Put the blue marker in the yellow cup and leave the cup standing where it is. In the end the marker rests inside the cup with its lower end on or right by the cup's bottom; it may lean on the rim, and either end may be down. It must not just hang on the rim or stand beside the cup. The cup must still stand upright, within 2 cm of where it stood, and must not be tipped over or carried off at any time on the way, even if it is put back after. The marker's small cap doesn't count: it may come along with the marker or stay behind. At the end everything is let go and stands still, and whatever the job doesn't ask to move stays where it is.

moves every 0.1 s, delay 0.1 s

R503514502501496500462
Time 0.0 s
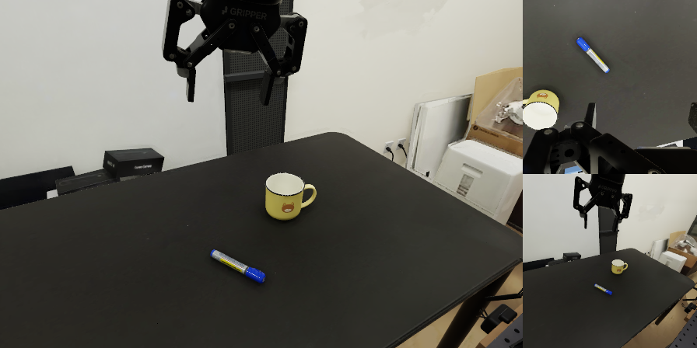C533 R492536343482598508406486469087e593440264

R507529505502491499462
R509542507503487499465
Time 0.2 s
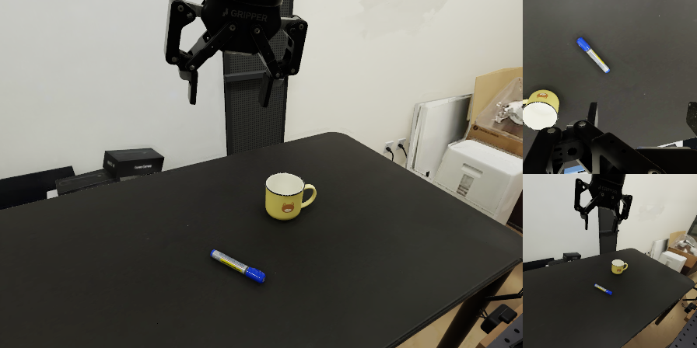C533 R492537343482598508406486468079e593440264

R507535507502490499475
R507536508503489499485
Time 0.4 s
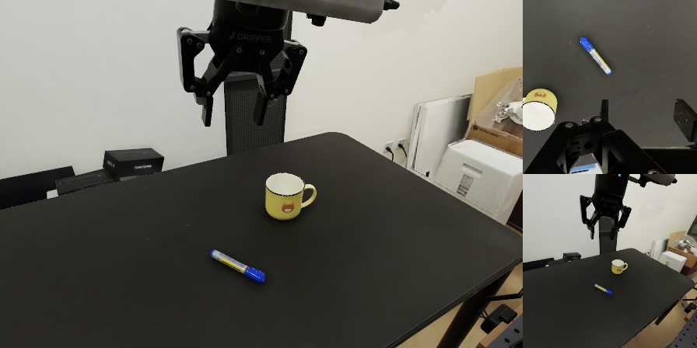C533 R493543343483598508408487463060e592440265

R507537508504487499494
R509542509504485499500
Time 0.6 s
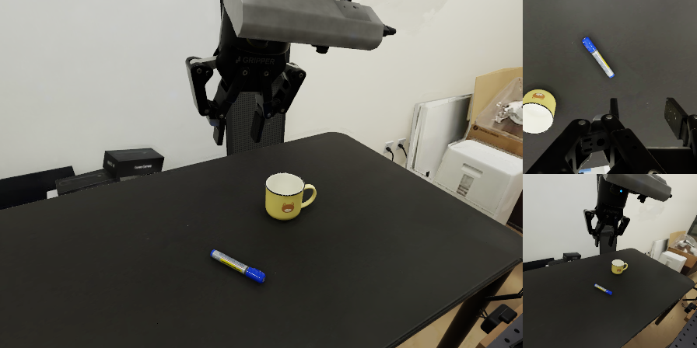C533 R495548344483598508410488458049e591440267

R507532507503489499500
R507534508503489499500
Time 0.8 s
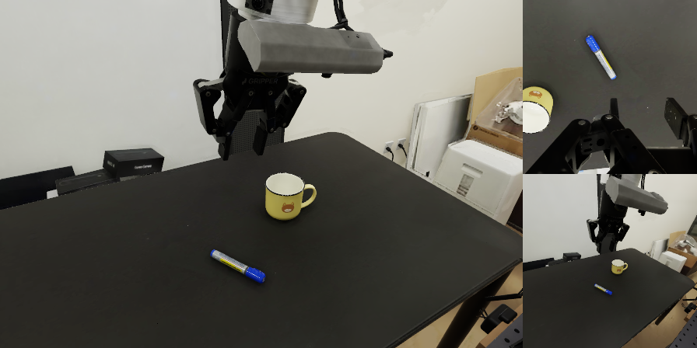C533 R496554345483598508413489452049e589440269

R506536509504487500500
R507542510504485499500
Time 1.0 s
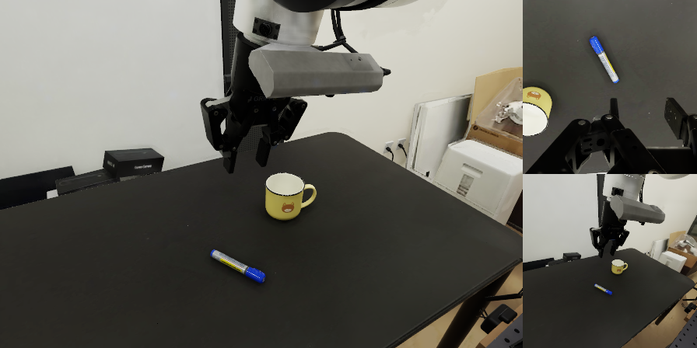C533 R497559346482598509415489448049e588440272

R506533508503489499500
R505535508503488499500
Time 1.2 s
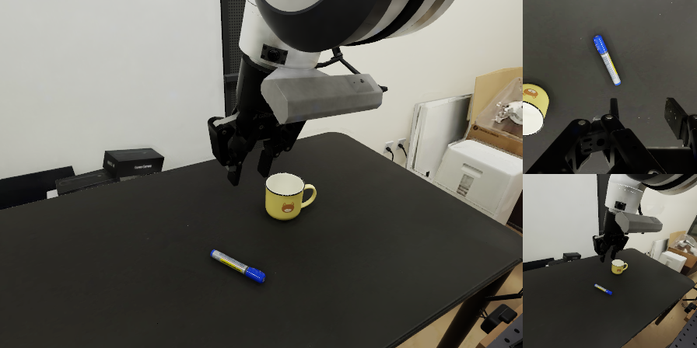C533 R498565347482598509419491442049e586440275

R503537509504487499500
R505543510504485499500
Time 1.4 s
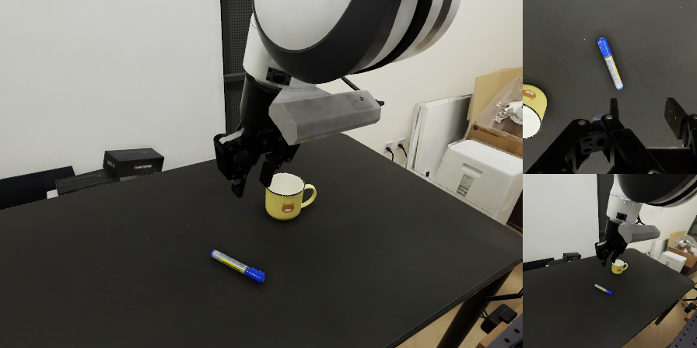C533 R499570347482598509422492438049e584441278

R504534508503489499500
R503537509503488499500
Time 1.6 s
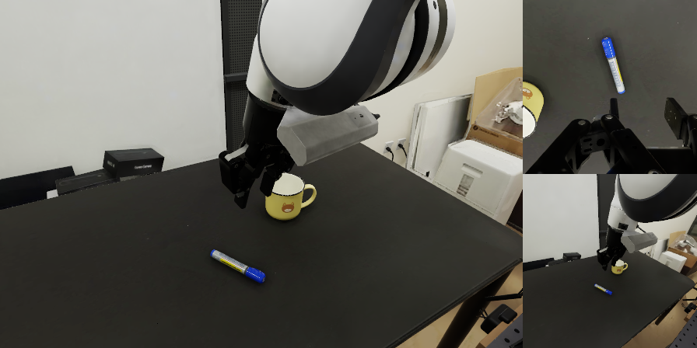C533 R500576348482598510426493433049e581441281

R502539511504487499500
R502542511504486499500
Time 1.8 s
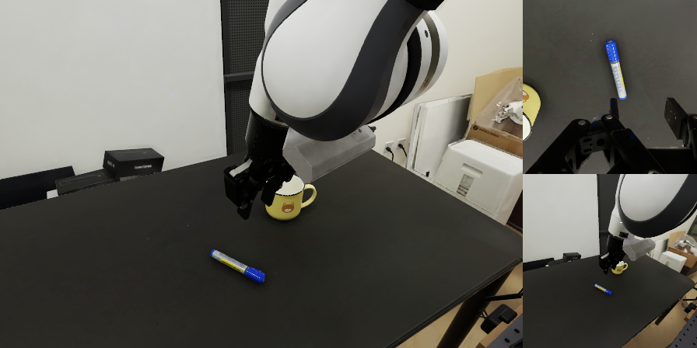C533 R501581349482598510429494429049e579443285

R502535510503489500500
R500532509503490500500
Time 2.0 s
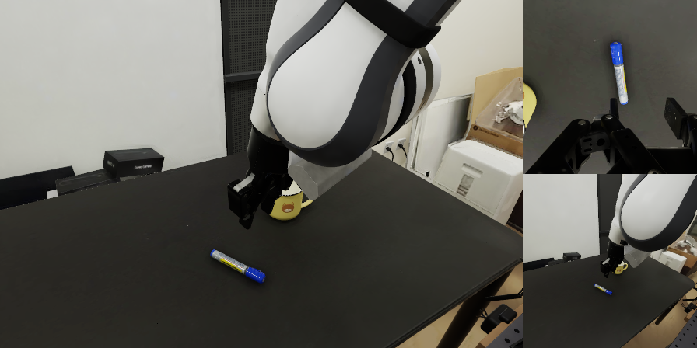C533 R501587350482598511434496425049e576444290

R498527510503491500500
R497523510503491500500
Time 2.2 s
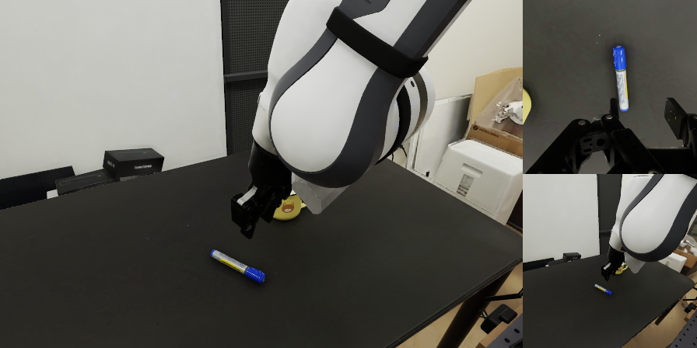C533 R502591350482598511437497422049e573446294

R496520510502492500500
R495517510502493500500
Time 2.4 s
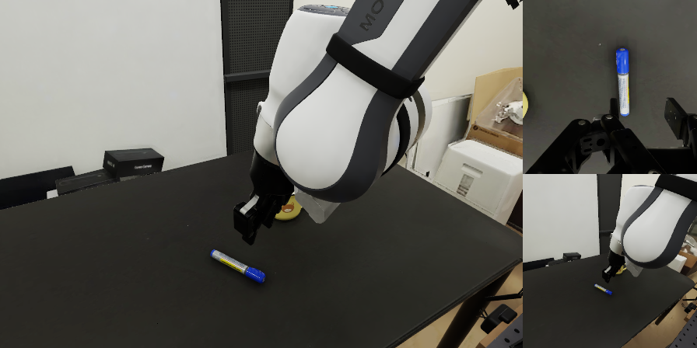C533 R502595350481598511440498420049e572447296

R495514510502494500500
R495512510502495500500
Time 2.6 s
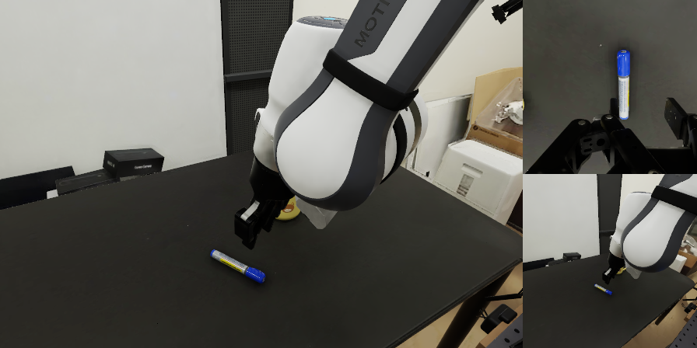C533 R502597351481598511442498418049e570449298

R495511509502496500500
R495511508502496500500
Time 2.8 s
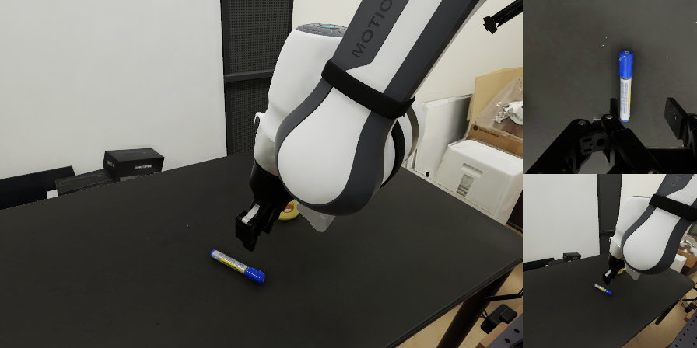C533 R502599351481598511444499417049e569450300

R495511507502495500500
R495508507502496500500
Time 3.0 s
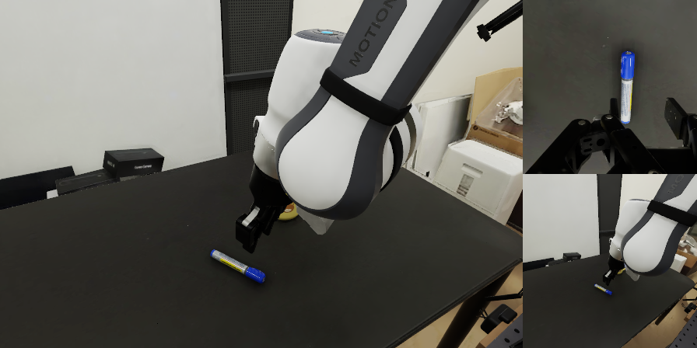C533 R502600352481598511445499417049e568450301

R495505507501497500500
R495502507
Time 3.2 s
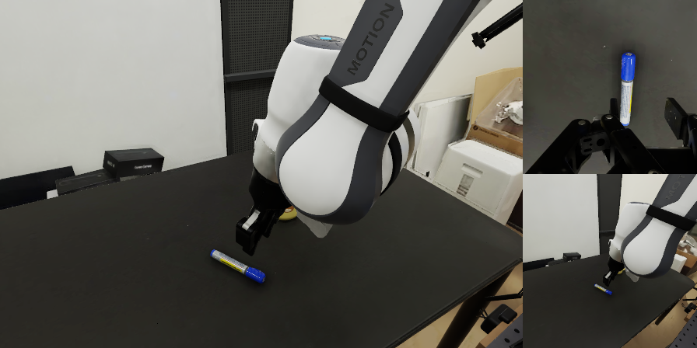C533 R502602352481598511446499416049e568451302

R496500507
R496500506
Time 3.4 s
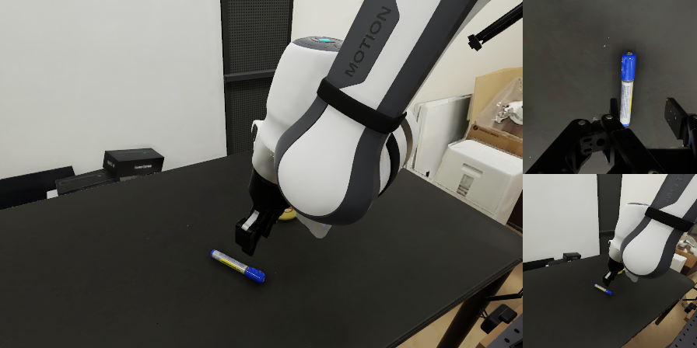C533 R501602352481598511446499416049e567451302

R497500505
R498501505
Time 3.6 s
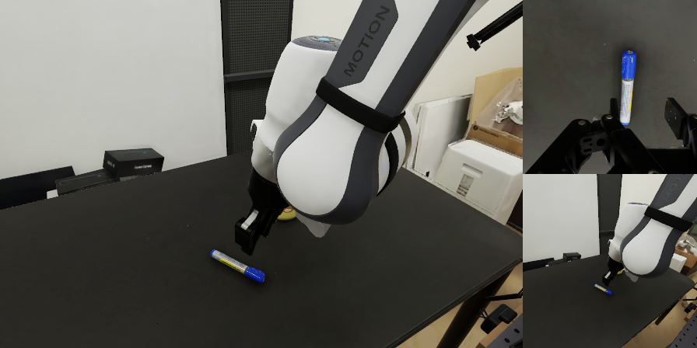C533 R501602352481598511446499416049e567451302

R499501504
R500501502
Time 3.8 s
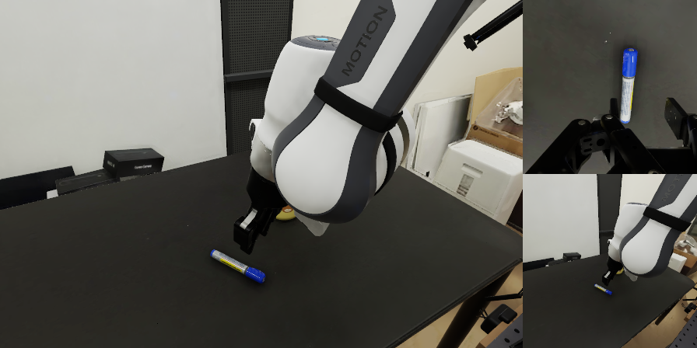C533 R500602353481598512447500415049e567452303

hold
hold
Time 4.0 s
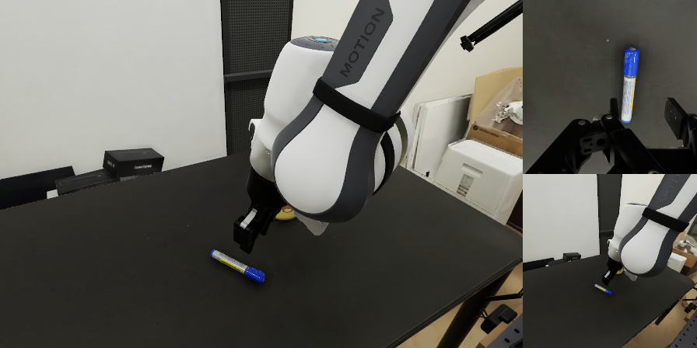C533 R500602353481598512447500415049e567452303

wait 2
R496514503
R492528505
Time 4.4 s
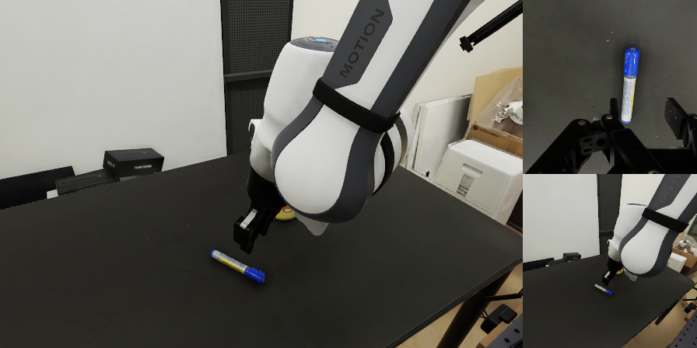C533 R500602353481598512447500415049e566452303

R489539507
R488538505
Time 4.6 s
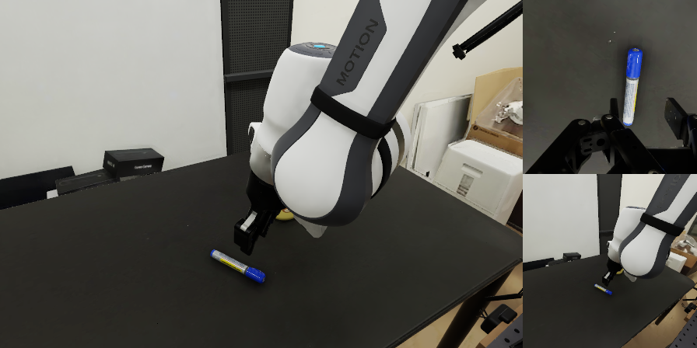C533 R500605354481598512448500415049e565454305

R487536504
R488531504
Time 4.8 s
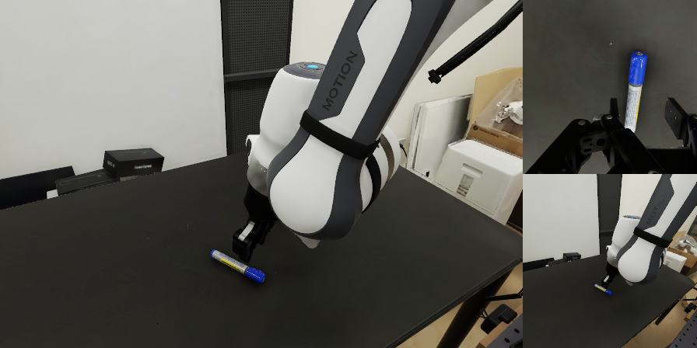C533 R499611355482598511448500414049e561458309

R488526504
R490522504
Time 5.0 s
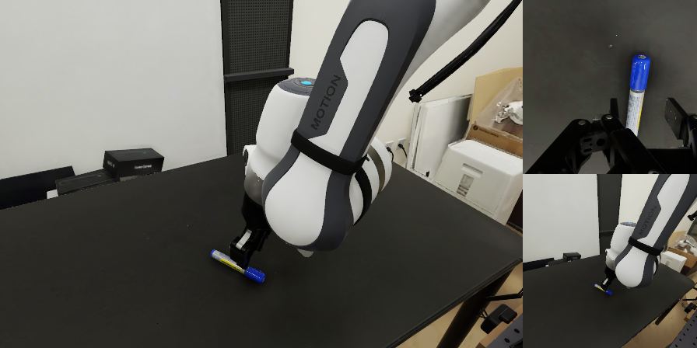C533 R498616355482598511448500414049e558461311

R491518503
R492514503
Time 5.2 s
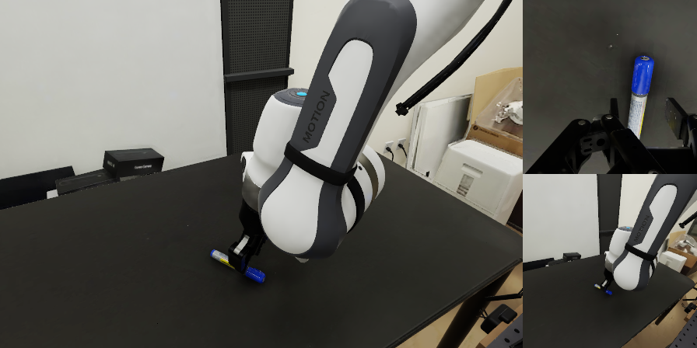C533 R497619356482598511449500414049e556464313

R493511502
R493510502
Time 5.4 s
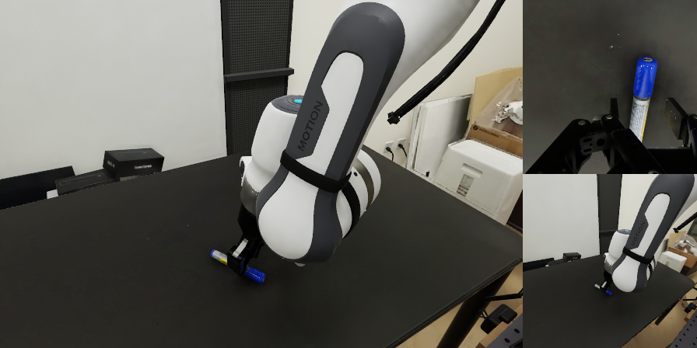C533 R497621356482598511449500414049e554466314

R493509501
R494509501
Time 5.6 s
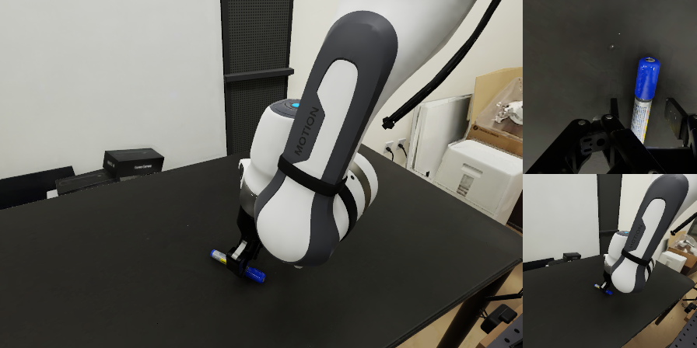C533 R496623357482598511449500414049e553467315

R494507500
R495505500
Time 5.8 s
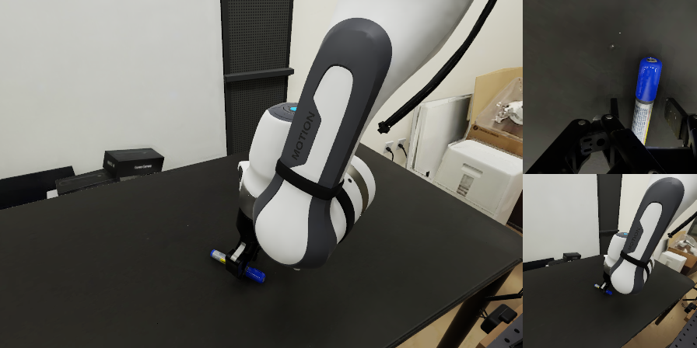C533 R496624357482598511449500414049e553468315

R496502499
R496500499
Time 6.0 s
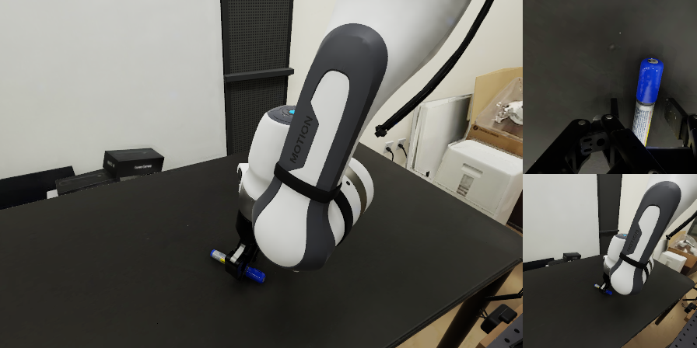C533 R496625357482598511449500414049e552469316

R497499499
R497499499
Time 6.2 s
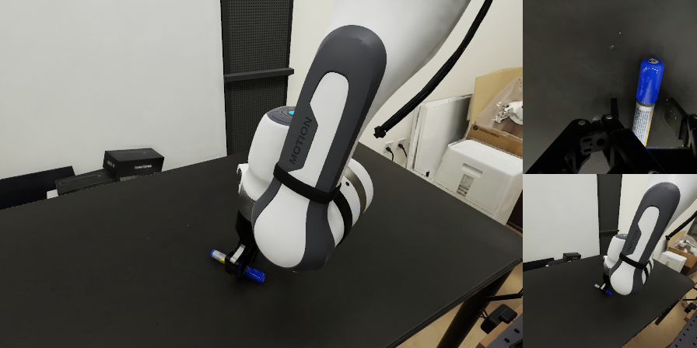C533 R496625357482598511449500414049e552469316

R497499499
R498500499
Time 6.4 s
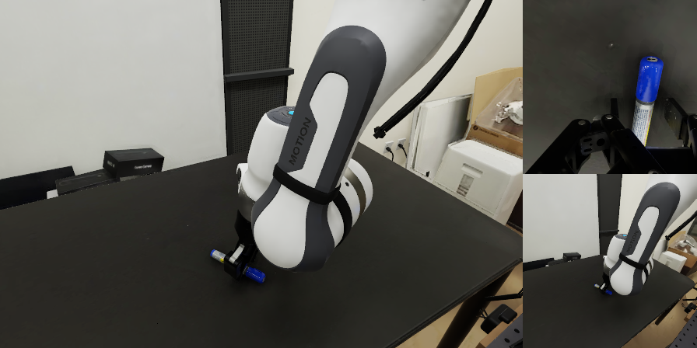C533 R495625357481598511448500415049e552469316

hold
hold
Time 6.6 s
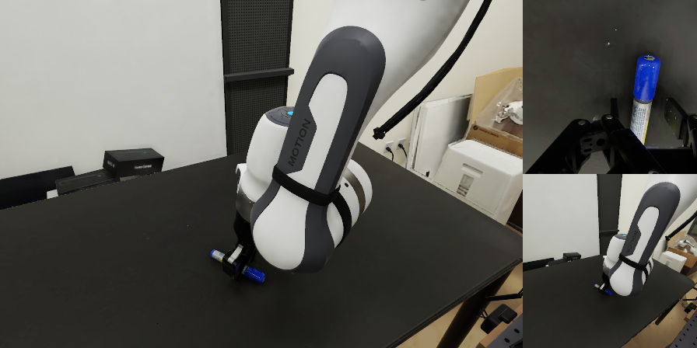C533 R495625357481598512447500415049e552469315

hold
hold
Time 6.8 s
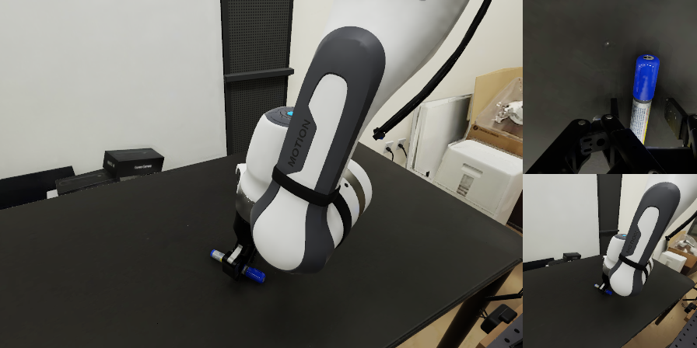C533 R495625357481598512447500415049e551469315

hold
hold
R500500500500500500460
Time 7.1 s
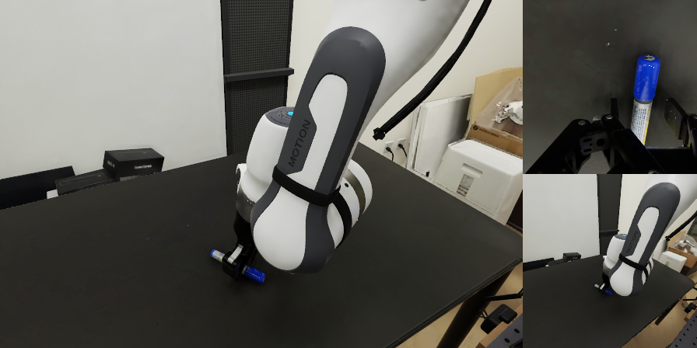C533 R495625357481598512447500415049e551469315

R500500500500500500460
R500500500500500500460
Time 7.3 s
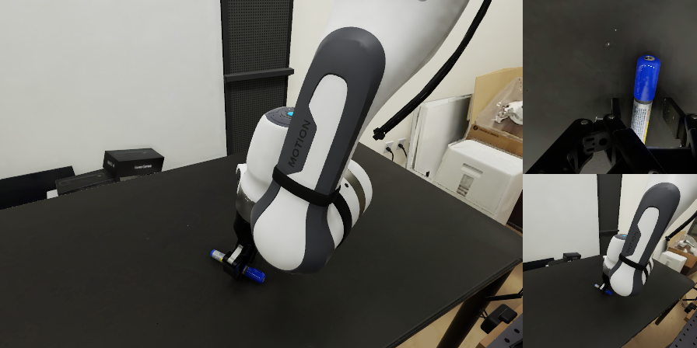C533 R495625357481598512447500415041e551469315

R500500500500500500463
R500500500500500500473
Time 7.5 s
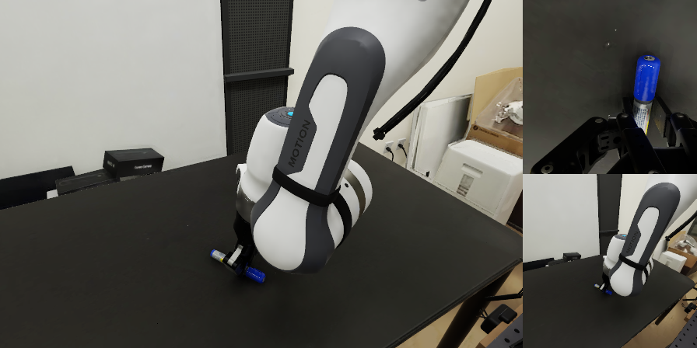C533 R495625357481598512447500415022e551469315

R500500500500500500483
R500500500500500500484
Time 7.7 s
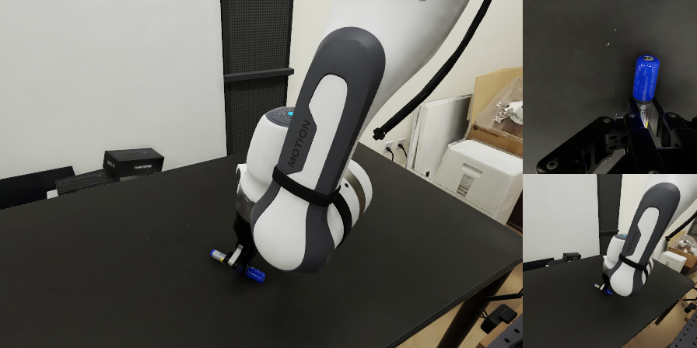C533 R495625357481598512447500415016e551469315

R500500500500500500484
R500500500500500500484
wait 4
R500475501
R501451502
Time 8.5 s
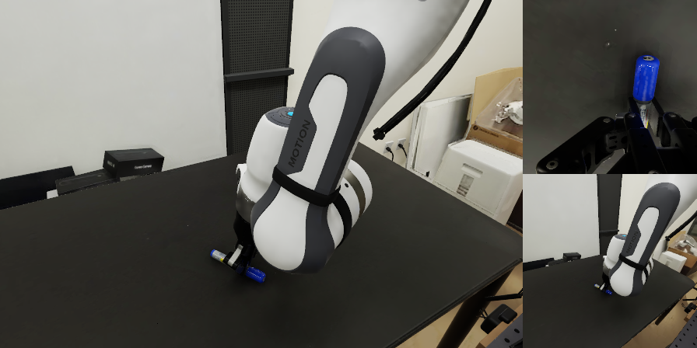C533 R495625357481597512447500415016e552469315

R503438502500496494490
R508433500499493488490
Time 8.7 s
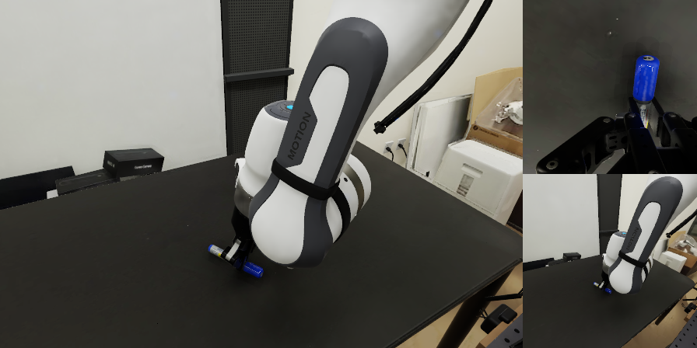C533 R493621359481597512447500415016e553466314

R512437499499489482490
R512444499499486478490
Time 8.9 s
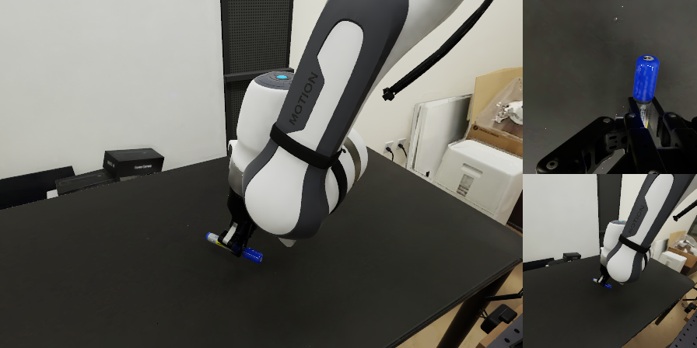C533 R493612360486598511451503413015e557461309

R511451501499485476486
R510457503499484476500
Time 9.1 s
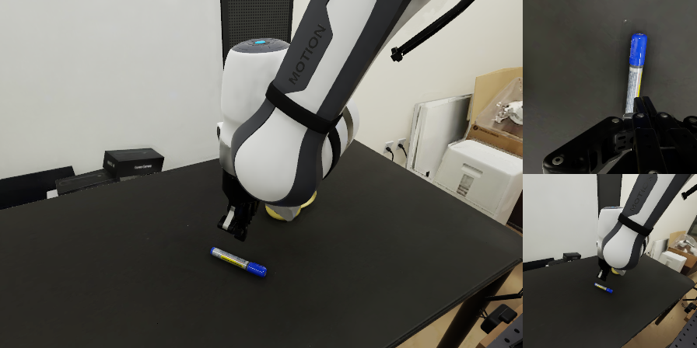C533 R494604360496599511457508410002e559456304

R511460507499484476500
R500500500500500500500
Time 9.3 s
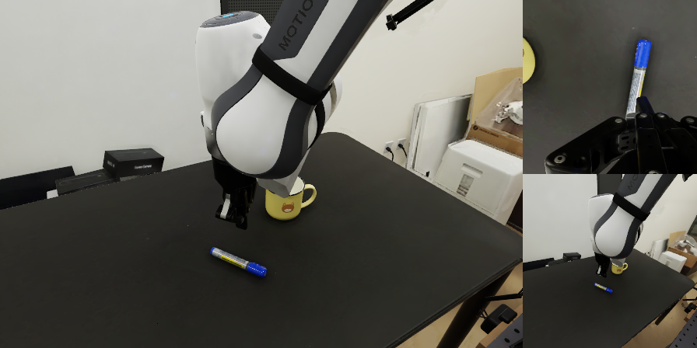C533 R495598361507599511465512407000e560454301

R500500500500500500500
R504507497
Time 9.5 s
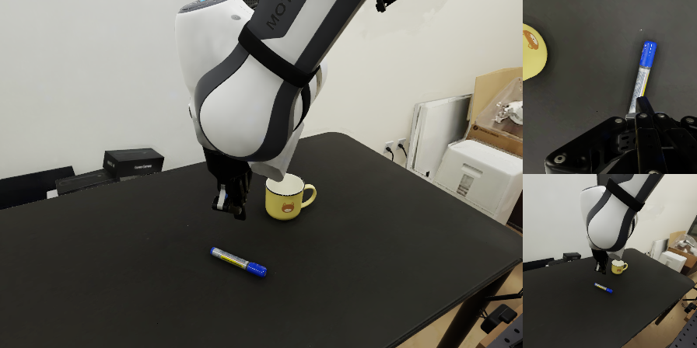C533 R494596362509599512468514406000e560454301

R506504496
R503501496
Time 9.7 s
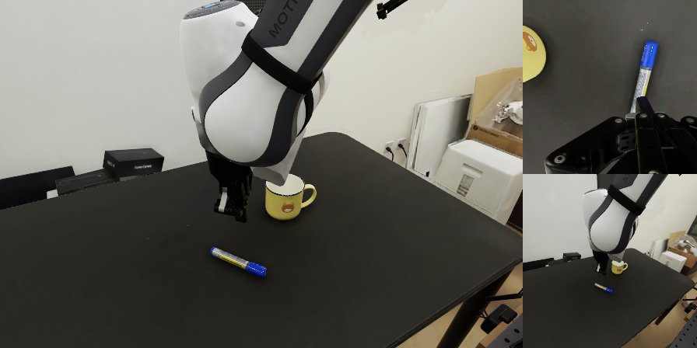C533 R495597362509599512468514406000e559454301

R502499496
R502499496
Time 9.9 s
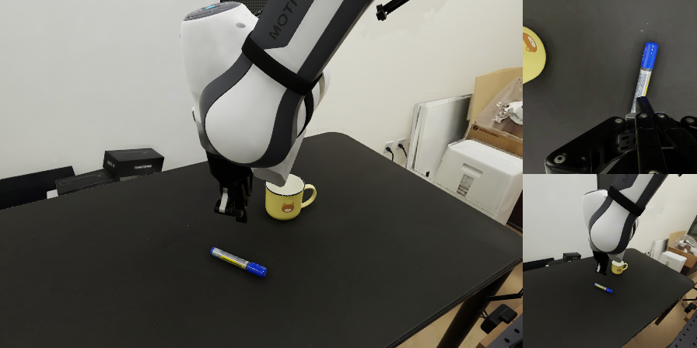C533 R495597362509599512468514406000e559455301

R504513493499503506540
R506527490498506512540
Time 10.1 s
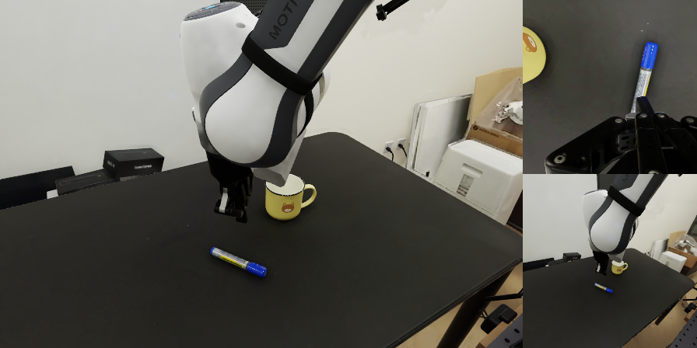C533 R495597362509599512467514406001e559455301

R509540489497508516540
R511547490497509518538
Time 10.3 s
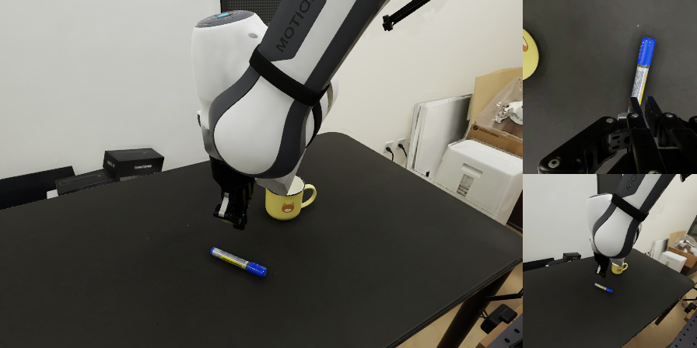C533 R495601361503599512464512407016e559455302

R508534493497506513529
R505531495498504512520
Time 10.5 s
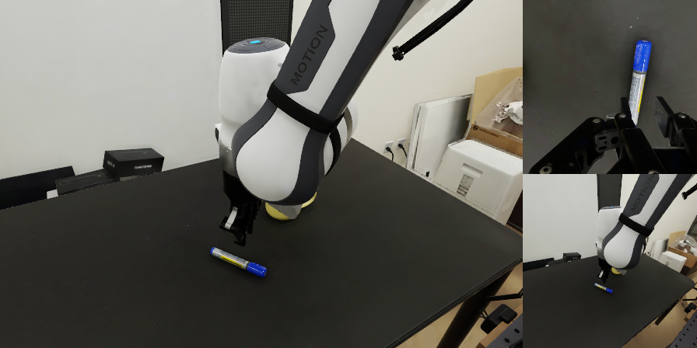C533 R496608360494599511458507409034e558457306

R500526497498504512511
R498525497498503512500
